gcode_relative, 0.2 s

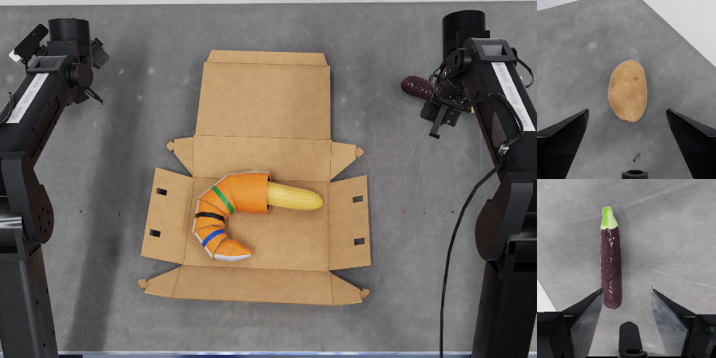R 548 -315 85, 40 -14 -91, -83 38 -42, 49. L 599 396 70, 54 45 -71, 76 -62 19, 86. Camera -15 -15 848, 46 2 -89, 2 -100 -1

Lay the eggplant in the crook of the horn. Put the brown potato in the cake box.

T1 G91 G1 X4.6 Y-6.4 Z-0.7 A-0.8 B-0.3 C-0.6 S50.0
T2 G91 G1 X0.0 Y0.0 Z0.0 A0.0 B0.0 C0.0 S86.0
